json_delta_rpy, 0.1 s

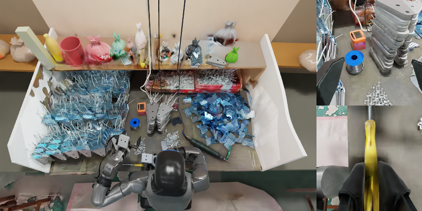R 108 135 13, -8 70 -71, 99 -1 -12, 15. L 224 195 199, 89 -31 -33, -32 -95 2, 82. Camera -107 45 1157, 47 2 -88, 4 -100 0

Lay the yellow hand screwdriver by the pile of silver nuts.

{"right": {"position": {"x": -0.4, "y": 0.3, "z": 0.1}, "grip": 0.00}}
